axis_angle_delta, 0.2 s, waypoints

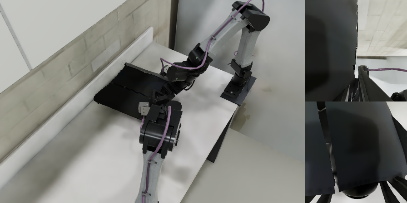R 234 -138 69, 50 9 -86, -8 -98 -15, 78. L 247 -45 134, 82 -57 -4, 3 -3 100, 10. Camera -146 564 974, 35 -52 -78, -83 -56 0

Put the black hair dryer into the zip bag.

right position: -0.5 -6.4 -0.5; rotation: 0.51 0.74 -0.44 2.2; gripper: 3.7
left position: -0.1 -6.1 -0.5; rotation: 0.51 0.21 -0.84 1.7; gripper: 0.4
